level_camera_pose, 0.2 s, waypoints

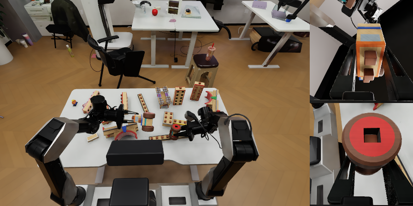R 118 665 336, -91 41 1, 17 34 93, 31. L -86 577 371, 99 12 -2, 9 -65 75, 31. Camera 804, 1 78 63, 100 -1 0
R530666334409541501517534593031 L478644343599512498509435575031

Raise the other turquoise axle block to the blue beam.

R524663336408539496512539592000 L480646343599512496511429570000
